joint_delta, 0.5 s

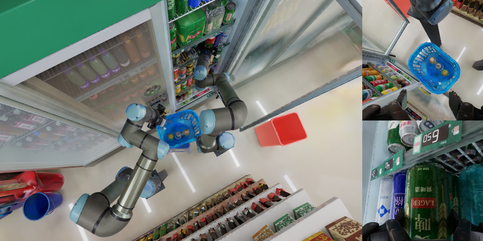R joints 68 -79 117 -197 -112 9, 620 -526 1300, 67 -66 -34, 71 71 1, 65. L joints 33 -107 95 -93 -99 -88, 307 2 1368, -1 -29 -96, -51 83 -24, 65. Camera 49 18 2397, 18 -10 -98, -50 -87 0

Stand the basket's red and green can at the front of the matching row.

R494535462504505498460 L500500500500500500499
